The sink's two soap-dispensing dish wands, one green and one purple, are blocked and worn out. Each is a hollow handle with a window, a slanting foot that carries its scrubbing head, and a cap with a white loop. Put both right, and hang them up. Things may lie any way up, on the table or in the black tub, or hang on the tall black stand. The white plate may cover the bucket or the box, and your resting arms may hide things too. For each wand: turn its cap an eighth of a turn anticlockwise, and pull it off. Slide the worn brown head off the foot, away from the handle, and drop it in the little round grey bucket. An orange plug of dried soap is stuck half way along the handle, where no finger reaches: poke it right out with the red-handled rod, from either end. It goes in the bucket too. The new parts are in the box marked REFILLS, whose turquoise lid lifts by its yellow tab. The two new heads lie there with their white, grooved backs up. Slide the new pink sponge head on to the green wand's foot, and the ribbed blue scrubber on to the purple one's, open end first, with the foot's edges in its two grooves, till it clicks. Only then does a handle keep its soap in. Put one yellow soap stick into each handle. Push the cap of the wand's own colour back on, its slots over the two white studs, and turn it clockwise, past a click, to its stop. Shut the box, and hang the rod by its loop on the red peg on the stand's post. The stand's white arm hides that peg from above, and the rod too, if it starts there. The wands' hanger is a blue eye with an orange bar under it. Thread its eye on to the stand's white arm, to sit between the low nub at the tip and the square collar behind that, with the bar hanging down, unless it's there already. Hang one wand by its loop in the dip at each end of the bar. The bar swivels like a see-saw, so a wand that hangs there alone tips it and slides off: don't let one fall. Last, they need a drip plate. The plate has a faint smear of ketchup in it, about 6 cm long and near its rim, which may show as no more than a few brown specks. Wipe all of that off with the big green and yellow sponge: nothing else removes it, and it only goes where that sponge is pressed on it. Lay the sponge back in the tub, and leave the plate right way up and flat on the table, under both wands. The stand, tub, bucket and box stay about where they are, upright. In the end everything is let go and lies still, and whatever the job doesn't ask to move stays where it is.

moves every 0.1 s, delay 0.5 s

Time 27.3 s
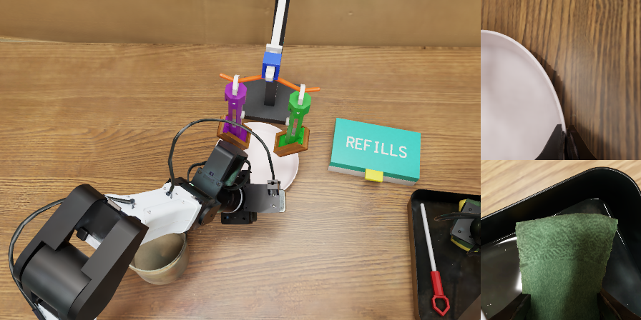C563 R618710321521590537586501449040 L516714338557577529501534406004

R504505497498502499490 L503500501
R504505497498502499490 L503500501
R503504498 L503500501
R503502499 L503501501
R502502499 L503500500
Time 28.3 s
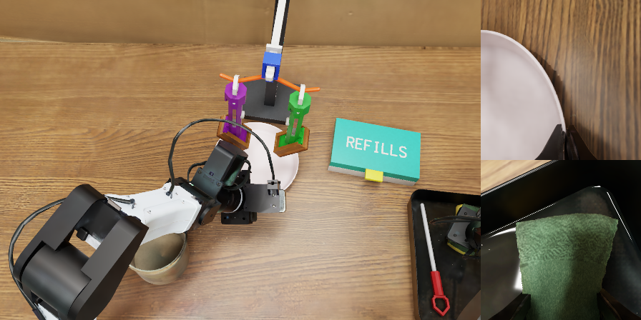C563 R618714320521591536585500448040 L516714338557577529501534406004

R500500500500500500516 L507496501501503500497
R499501500500500500516 L512491501501503500497
R499501500500500500514 L513494501502503500497
L514499501503503499497
R499489500 L512499501503504499497
R499479500 L512499499502504499497
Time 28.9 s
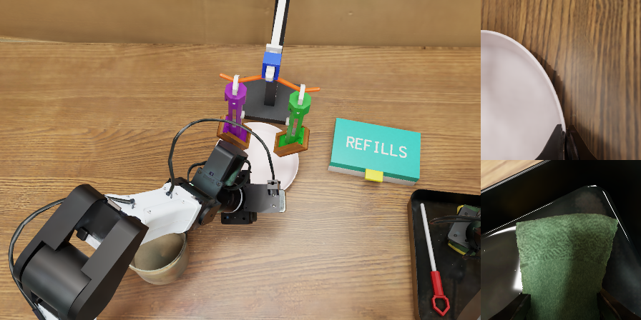C563 R619714320522591535585499447040 L516714338557577529501534406004

R500461502 L511498497502505500514
R505441510505499497500 L510499497502505500505
R499430522510494490500 L512492499503505499511
R488429528513490484500 L513485500504505498507
R462444535517483479500 L510481500504505498519
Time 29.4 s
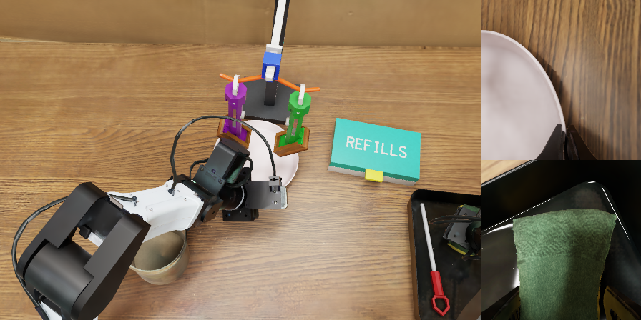C563 R618715319521592533585500447055 L516714339557577530503534406004

R443457540521479475500 L507478498504504498514
R429470533522480477500 L504473496504505497515
R426478523520483481500 L502468495504505497509
R428476518521487486500 L497459491504505497500
R430473515522489488500 L493449489505505497500
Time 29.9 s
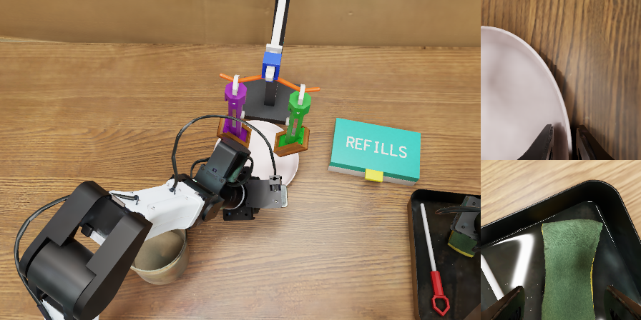C563 R615698322526589538587496452055 L516715340555577531504535406021

R430472510523491492500 L489441496510496492500
R430472506524492495500 L487439505515487488500
R430471500525493499495 L487444511517477482505
R431471496525493501495 L486448515518469477505
R432472491525492506500 L484450514515466472505
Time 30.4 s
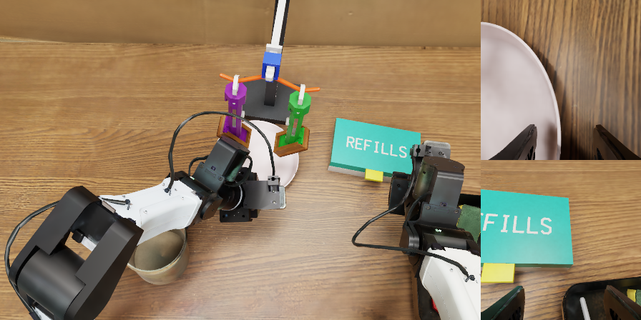C563 R584687339530562573595481477055 L514712337553580527503531405039

R433477487524491508500 L481452512513465469500
R445484494520491510500 L481450508512467465500
R456490504515492510500 L481449505512469462500
R477498516507496504500 L478450502511472460500
R488501523 L476451500511475458500
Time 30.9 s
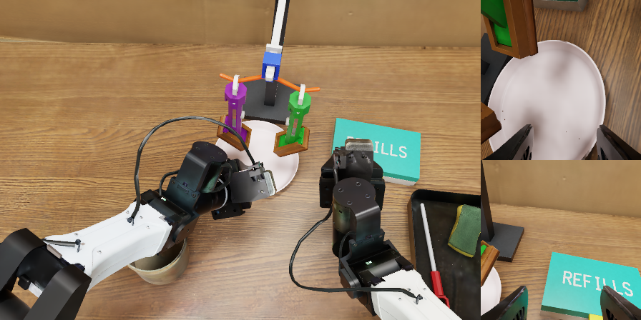C563 R550673344514527595598484490051 L508694341557561556533545417044

R492492519 L479457508509479461500
R493485513504498502500 L483464517508483465500
R493485506504498502500 L494479523505490477500
R494486505503498501500 L503485526503495488500
R494487505503498501500 L504479520504498493500
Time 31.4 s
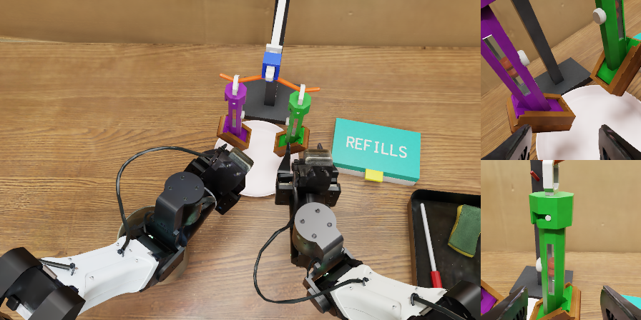C563 R531669346502504600600497498050 L501678345546523586581529449046

R494486505503498501500 L503475511506500495500
R495490503 L502478504505501497500
R498494502 L503480503505501499500
R499497501 L503480502505501499500
R500497500 L503479503506501499500
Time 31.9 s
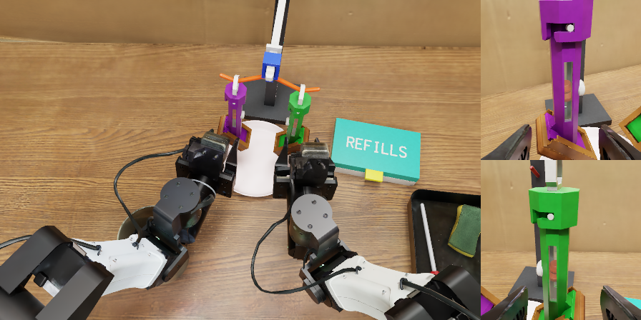C563 R530669349502504600600498498050 L498673353534507594594502466046

L503481502505501499500
L502485500504501499500
R500498500 L501488499504501500500
R500497500 L500490499503500500500
R500498500 L500493499
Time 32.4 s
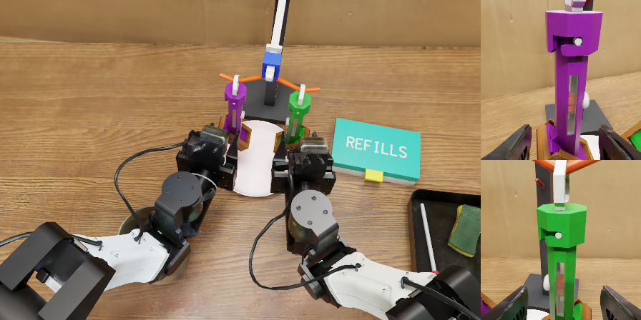C563 R529667350501502600600499499050 L498672354533505594594500467046

L500496500
hold
hold
hold
hold
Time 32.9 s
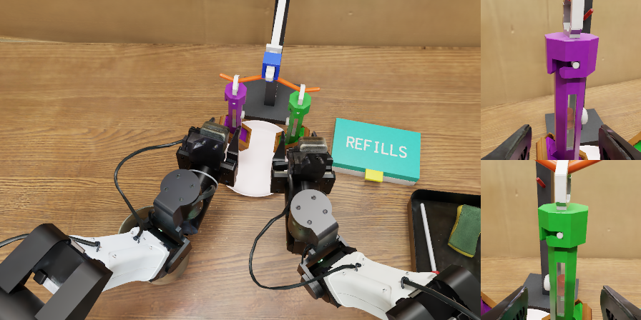C563 R529667350501502600600498500050 L499668355533502594594500467046

R500498505501499501500 L503499505500501501500
R500497510501498501500 L506497511501502501500
R499497514502497501500 L507497515501503501500
R496500515501496501500 L509503516499503502500
R495506511499496499500 L509512515497503503500
R495509506498497499500 L509514514497503503500
R496510503498498499500 L507514513497502503500
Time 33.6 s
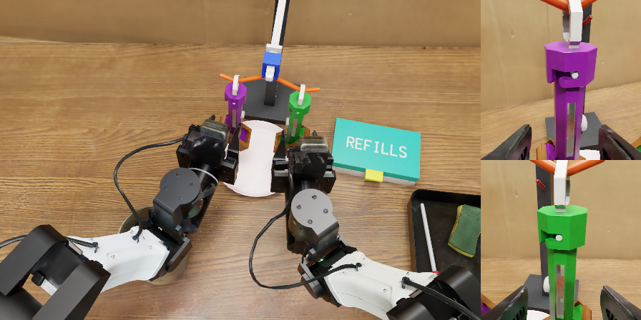C563 R529666351501501600600499499050 L499666356533500594594500467046

R497510502 L507515513497502502500
R497510506 L507514512497502502500
R498510509 L507515512497501502500
R498508511 L505515508497501502500
R498505512 L503516505497501502500
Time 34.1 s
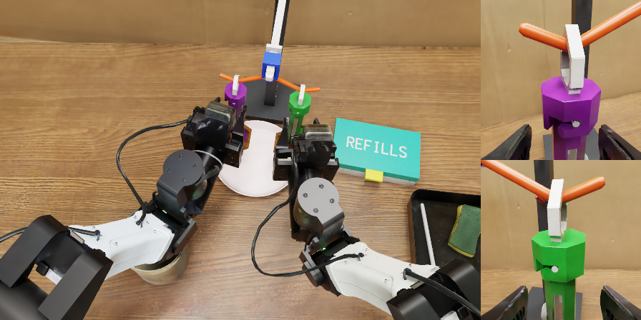C563 R529663354498498600600501502050 L501662361535497594594501465046

R498505509 L502516503496501502500
R498506508 L502516502497501502500
R498507508 L503515502497501502500
R498507508 L502515502497501502500
R499507509 L502511502
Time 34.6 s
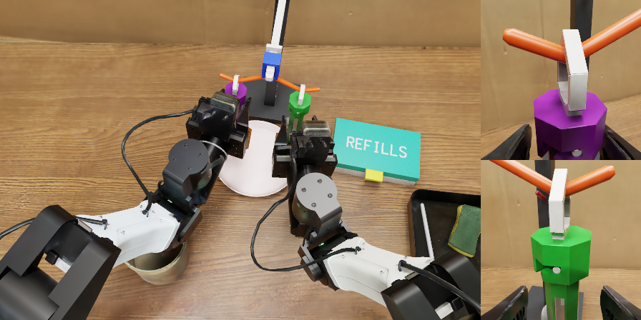C563 R529664357498499600600500502050 L503661365535497593593501465046

R499508509 L501506501
R499508507 L501503500499500500460
R498508504 L500502500500500500460
R499508502 L500502500500500500475
R499509502 L500501500500500500475
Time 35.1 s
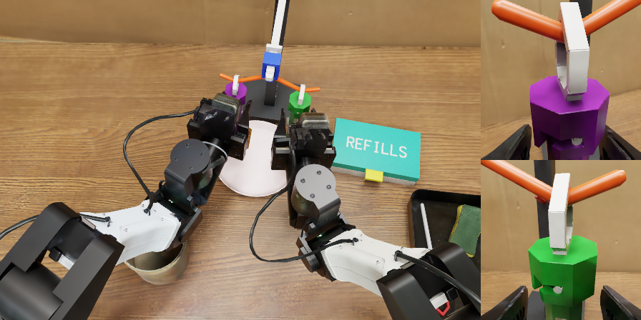C563 R529663360498498600600501502050 L503664366536499593593502464046

R499509502 L500500500500500500475
R499509502
R500507501
R500504501
R500502500
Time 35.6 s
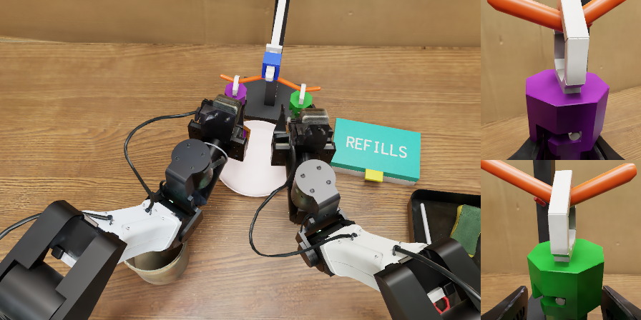C563 R529663361497498600600501503050 L504666366537501593593502463025

R500501500500500499460
R500500500500500500460
R500501500500500500470
R500500500500500500475
R500501500500500500475
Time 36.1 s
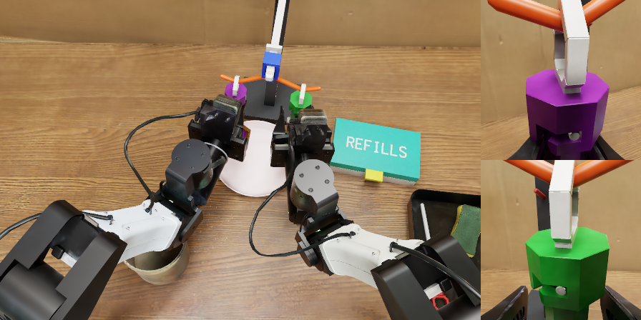C563 R528665362497499600600500503050 L504666366537501593593502463025

R500501500500500500475
hold
hold
hold
hold
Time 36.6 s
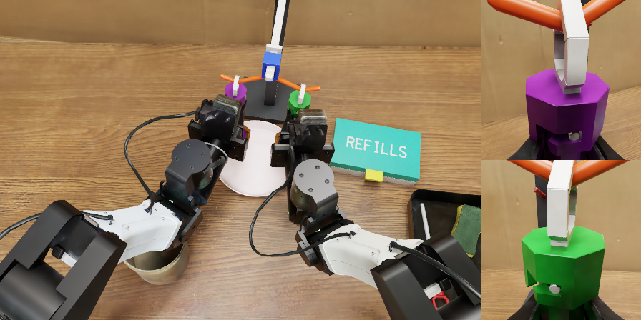C563 R528665362497499600600500503025 L504666366537500593593502463025

R500497500 L499497500
R501495501 L499494500
R503491501 L496492501
R505488501 L493490501
R509487499 L489489500
R512484497 L487489500
R515482496503500501490 L484489500
R517482495503500502490 L482488500
R522485492 L478489499
R526488490 L475490498
R527491489 L474493497
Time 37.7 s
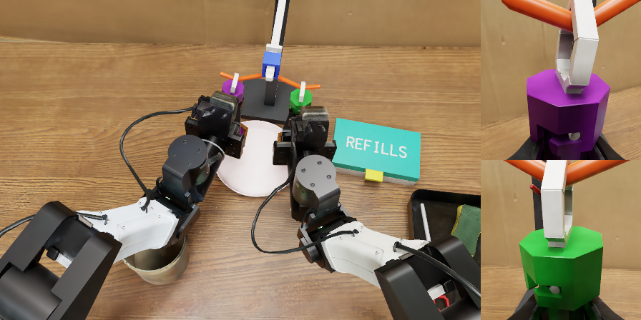C563 R530665363497502600600499503025 L502665367536501593593502464025

R525494489 L476494496
R518494490 L482493495
R512494488501497500490 L488491491502503499490
R508493486 L491490488502503499490
R506493485 L492490487502502499490
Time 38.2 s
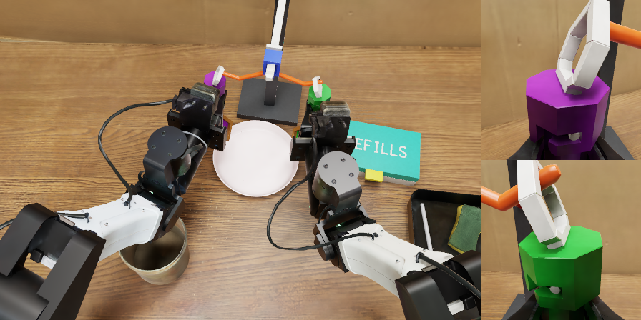C563 R538662363498500600600500502025 L493664370535502594594502465025

R506493486 L492489488502502499490
R507494486 L492491489
R507495486 L492492489
R507495486 L492493489
R505495489 L495492490
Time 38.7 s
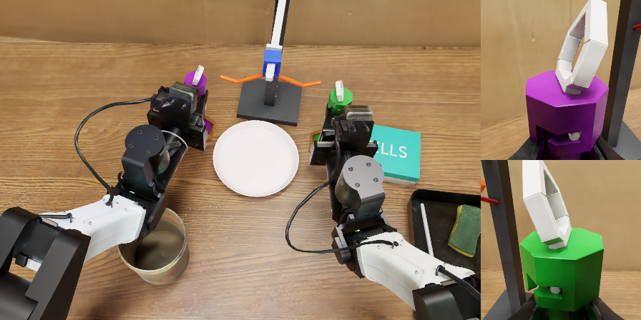C563 R546662361498501600600500502025 L486665370535503594594502465025

R503495491 L497491492
R501495492 L499491493
R502495492 L499491493
R502495492 L499491493
R502495492 L499491493
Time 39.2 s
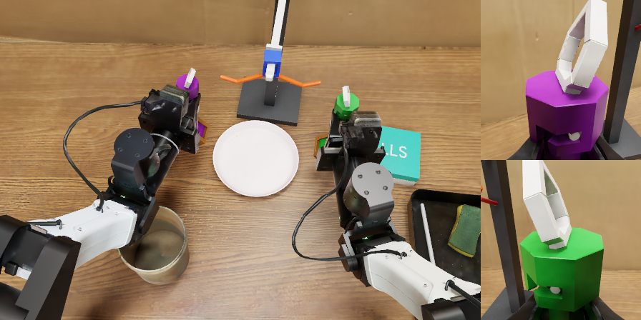C563 R548661358497501600600500503025 L483664368536503593593502464025

R502495495 L499493495
R501498497 L499497497
hold
hold
hold
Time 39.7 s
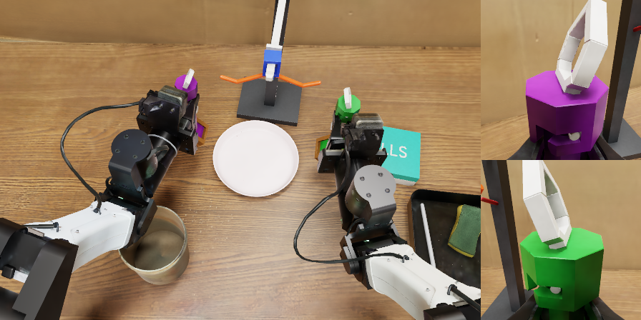C563 R548661357497501600600500503025 L482663368536502593593502464025

hold
hold
hold
hold
R494507493494497503490
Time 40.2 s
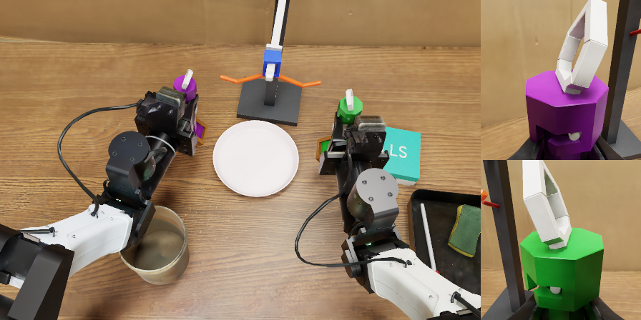C563 R548660356497500600600500503025 L482662367537501593593502463025

R487514485488493506490
R476523471478489512490
R467529461471486517490
R457533453467486521490
R452531451465489523490
R448530451462493521490
R447522453462498520490
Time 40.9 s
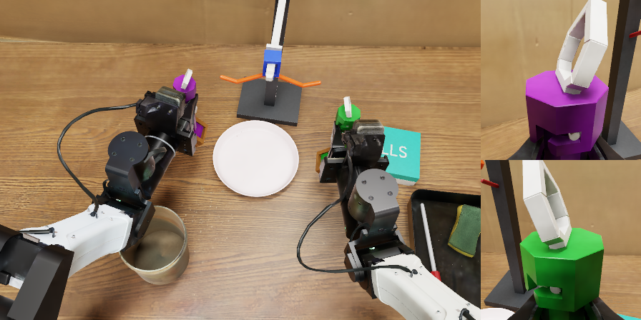C563 R548666352495513599600502505025 L482662367537501593593502463025

R448518456462503516490
R449521456459507512490
R452524459457512505490
R453523461456515500490
R455520471460518496490
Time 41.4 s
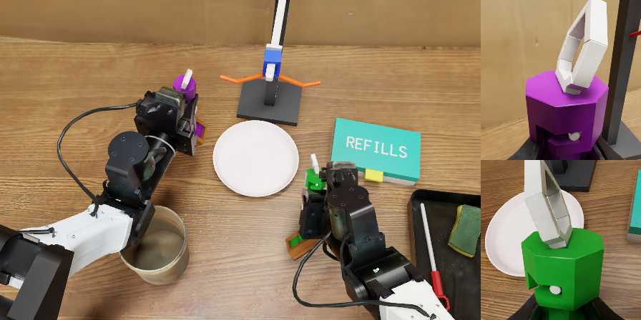C563 R534689328476564573596524510025 L482662367537501593593502463025

R457519477464519493490
R467523488477515495490
R477528495489510499490
R488525498495505500490
R492523497497502500490
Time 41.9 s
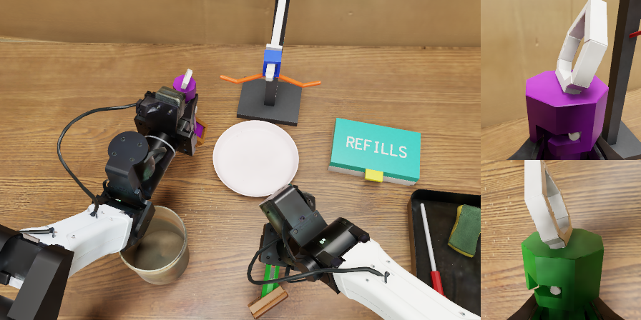C563 R518701307479595524596525485025 L482662367537501593593502463025

R498524493496501498490
R499524493497500498490
R499518493497500498490
R499513493497500498490
R498510494497500498490
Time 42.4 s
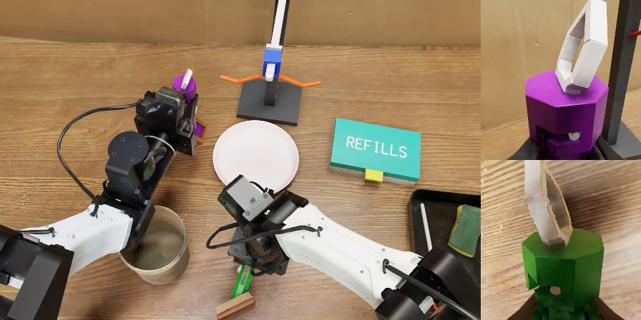C563 R509709304485599504593516467025 L482662367537501593593502463025

R498510495497499498490
R498510495498499498525
R497509495498499498525
R497507496498499499520
R499505497
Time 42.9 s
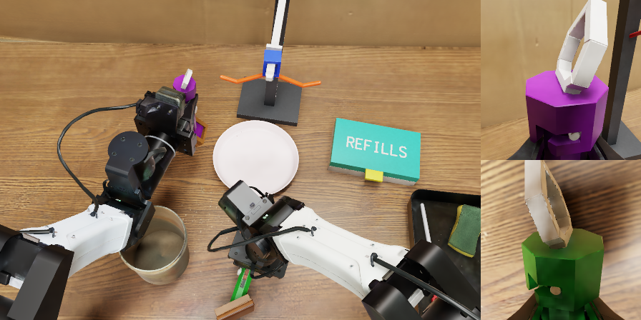C563 R509713304485599503593516465025 L482662367537501593593502463025

R500502499
hold
hold
hold
hold
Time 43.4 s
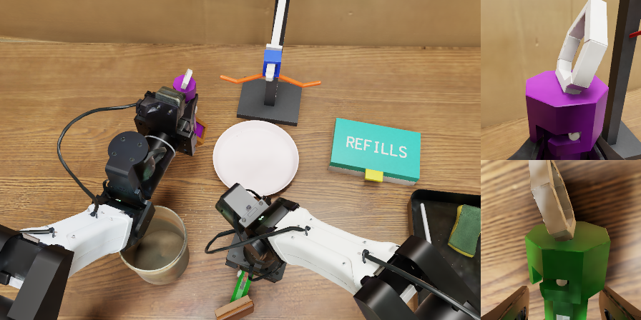C563 R508715303486599501593514466049 L482662367537501593593502463025

hold
R502491501 L504502503494504499490
R504482502500501500500 L508505506487507498490
R505466503 L515504511477513494490
R502451508503501503500 L522494514472517489490
R496435513507500509500 L526488512468518484490
R494429514509499513500 L529489509466517480490
R494422514511498519513 L529498504463515478490
R493417513512497524513 L528511500459514478490
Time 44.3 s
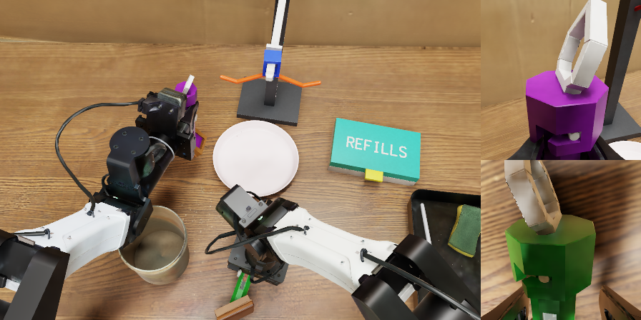C563 R510715300489599497593509465049 L482669367539517590592498460025

R494412510514495526515 L526516492456511478490
R494411506514494527509 L525513488456509477490
R496413502515492526509 L523510480456506476490
R498415499516492524506 L521510474456504476490
R491439498514492519500 L518509460454501476490
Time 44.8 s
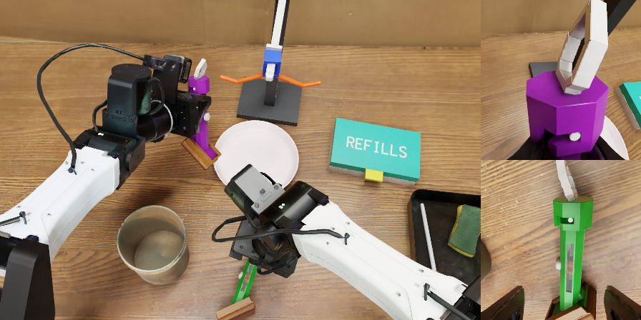C563 R510693302479598503592521466058 L488671368558551563581461457025

R484463499512493515500 L516507450454500477490
R483488502507495509500 L511501439459498479490
R486502501503497505500 L506500429463498481490
R493507497 L503493437473498486490
R497504497 L502482454485499489490
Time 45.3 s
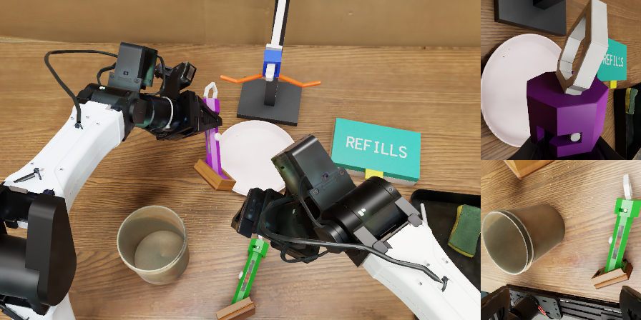C563 R508662304450585517582553477075 L494679359574564521567426491025

R500501498 L503484475492500492490
L503491486494500494490
L503497493495500496490
R500499498 L502498494496501497490
L502496495497501497490
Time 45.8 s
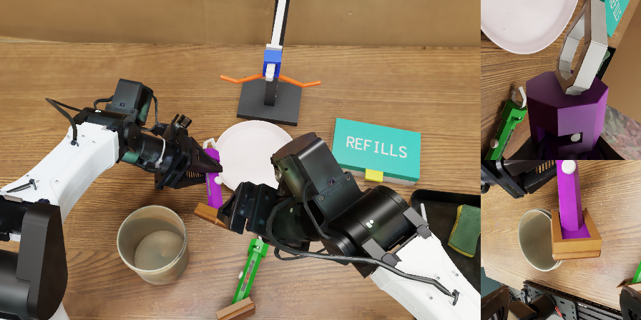C563 R503658305441577522577563486075 L495681335584554497552420530025

L502496496497501497490
L502496497498501497490
L502497498
L501498499
hold
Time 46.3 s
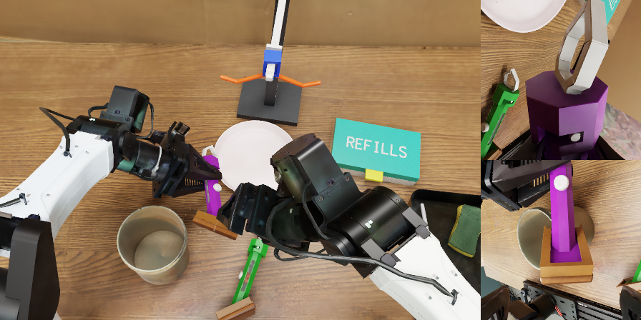C563 R503659305440577521577563486075 L495679331586551495550420533025

hold
hold
hold
R496503501
R491508502
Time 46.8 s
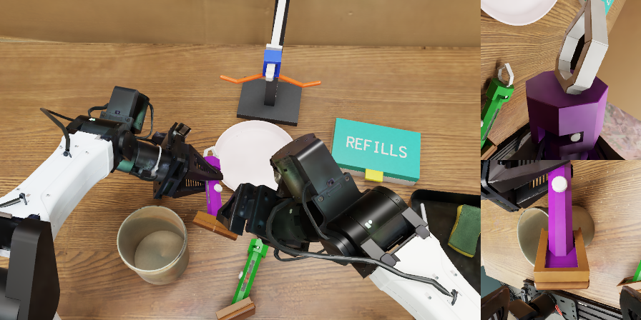C563 R502659305440577521576563486075 L495678330587549494548419534025

R488513502500499500500
R489516503
R490518504
R491519505
R492519506499501498500
R493518506499502497500
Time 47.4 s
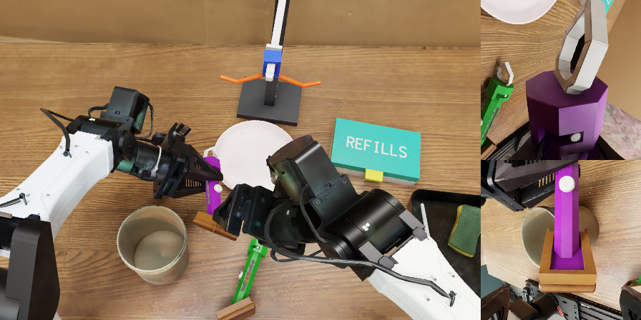C563 R500659305438576522575565488075 L495678330587549494548419534025

R497515505499502497500
R497513505499502497487
R497513506499502497487
R496513506499502497493
R496514506499502497500
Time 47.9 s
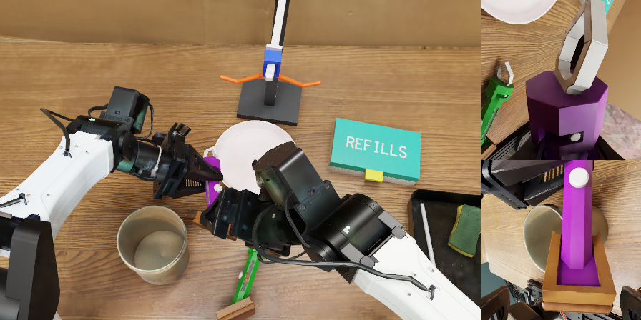C563 R496663305436574521574566490075 L495678330587549494548419534025

R496514506499502497500
R497513505499501497500
R498511505499501497500
R499509504500501497500
R500508504500501497500
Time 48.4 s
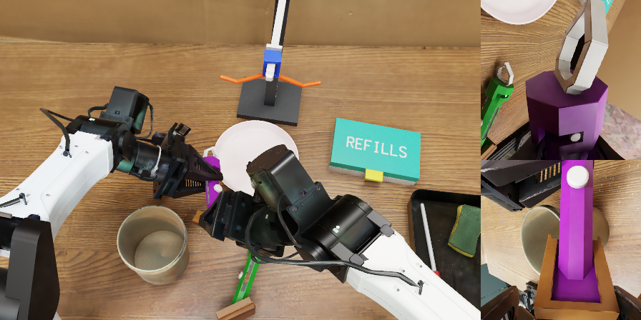C563 R494665306436574520574566489063 L495678330587549494548419534025

R500508504500501497500
R500508504500501497500
R500506503
R500504502500501499460
R501501502500501499460
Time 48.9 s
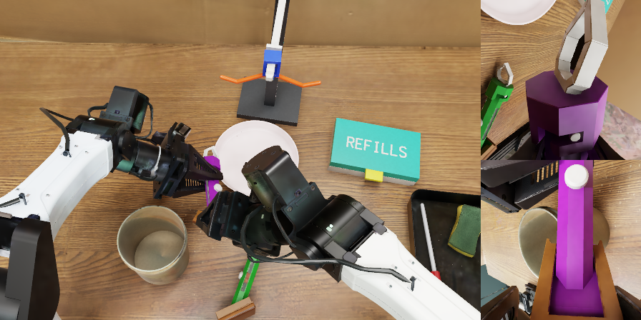C563 R493667306437575520574566489063 L495677330587548494548419534025

R500499502500501500460
R499499501500500500460
R499498501500500500460
hold
R499498501
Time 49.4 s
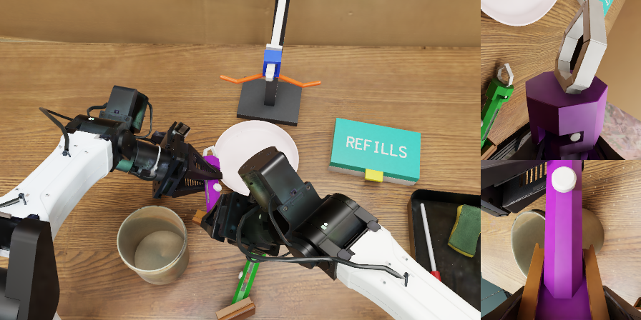C563 R493669307439576521576564488048 L495677331587549494548419534025

R499498501
R499498501
R499498501
R499498501
R500497500
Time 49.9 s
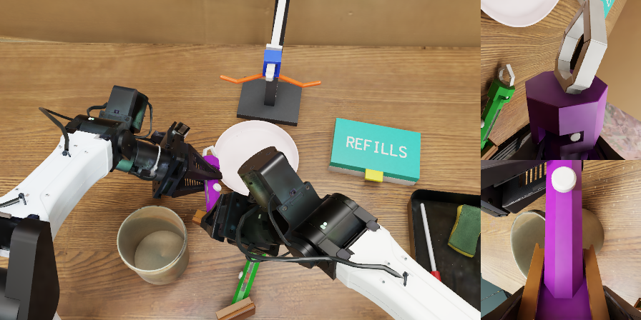C563 R493669307439577520576564488048 L495678331587549494548419534025

R500497500
R500498500
R500498500
R500498500
R500498500
R500498500
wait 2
L500500500500500500531
L500500500500500500531
L500501500500500500524
L498504501
L498505501500499503500
L498505501500499503500
L499505500501497508500
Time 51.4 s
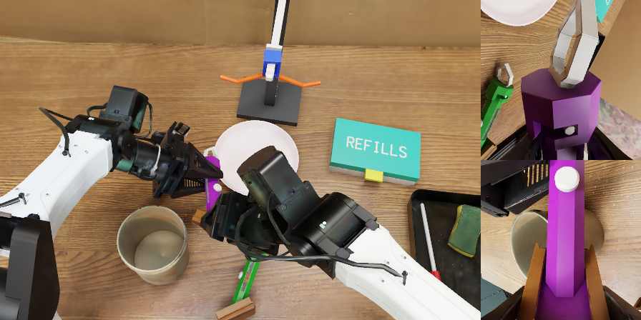C563 R493669307439577520576564487048 L495677330588548494547418534043

L499505499503496512500
L500503498506495515500
L499500498508494517500
L497501498508493518500
L495503499507492519500
L495505499505494515500
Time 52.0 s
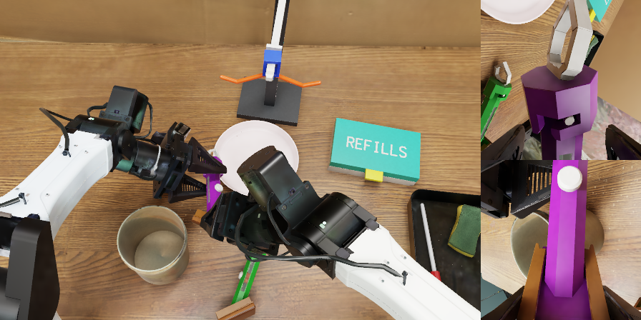C563 R493669307439577520576564487048 L495678331587549494548420535055

L495505500503495510500
L495504500502497506500
L496502499502498503500
L498501498502499502460
L498500498502499502460
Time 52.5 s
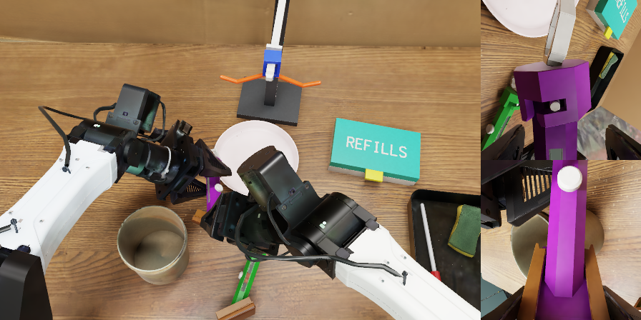C563 R493669307439577520576564487048 L496677330576565503561427531055

L499499499502500501466
L500499499501500501477
L500499499501500500477
L500500499501500500477
hold
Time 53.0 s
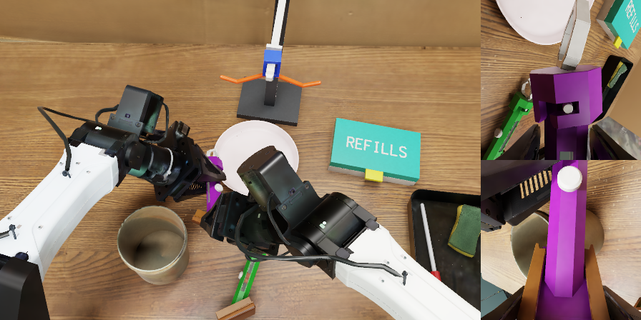C563 R493669307439577520576564487048 L495678330572569506564430532029

hold
hold
hold
R503497500500501501508
R505495499
